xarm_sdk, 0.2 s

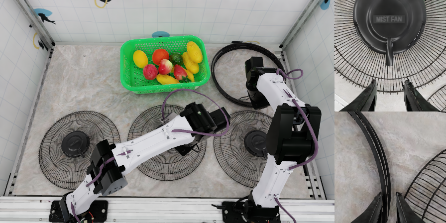R 418 -396 47, 7 -48 -87, -99 -15 1, 15. L 219 -57 124, 11 13 -98, 71 -70 -1, 29. Camera -1 -5 857, 42 0 -91, 1 -100 0
right.set_servo_cartesian([417.5, -395.6, 47.2, 179.6, -29.1, -81.4])
right.set_gripper_position(135)
left.set_servo_cartesian([218.7, -56.6, 124.0, -179.3, -10.0, 45.2])
left.set_gripper_position(269)

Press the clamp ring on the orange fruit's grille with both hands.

right.set_servo_cartesian([419.5, -395.4, 49.1, 179.7, -29.0, -81.5])
right.set_gripper_position(148)
left.set_servo_cartesian([218.7, -56.6, 124.0, -179.4, -10.0, 45.3])
left.set_gripper_position(276)
